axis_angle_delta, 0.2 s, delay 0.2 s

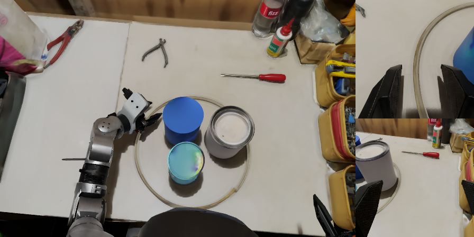R 169 -275 201, 89 38 -25, 38 -92 -3, 82. L 351 135 35, 64 -55 -53, -64 -76 2, 40. Camera 98 29 732, 32 5 -95, 16 -99 0

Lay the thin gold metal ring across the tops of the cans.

left position: 0.4 0.3 -2.5; rotation: -0.58 -0.28 0.77 0.2; gripper: 4.0
